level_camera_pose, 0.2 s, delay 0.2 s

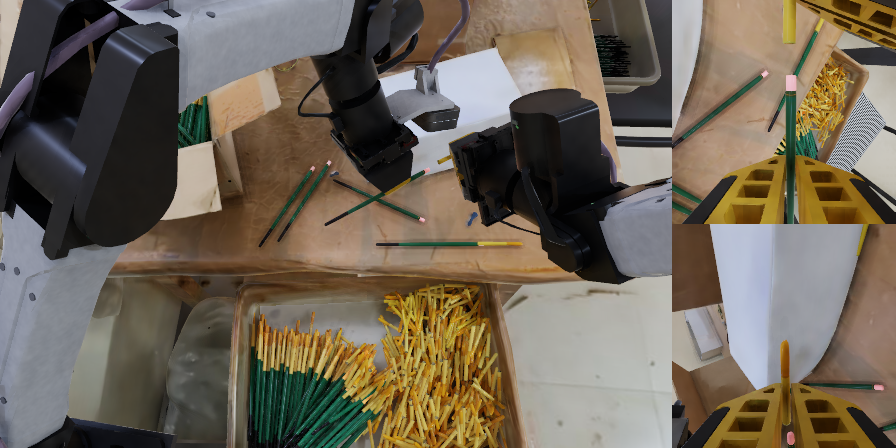R 118 535 325, -34 63 70, 27 77 -57, 4. L 29 534 291, 29 90 -32, 42 -42 -80, 5. Camera 651, -6 91 41, 100 7 0
R530634331466563570527577443004 L507634323529590468542458420005

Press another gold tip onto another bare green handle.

R527634330464563569529578444000 L507634323529590468542458420000
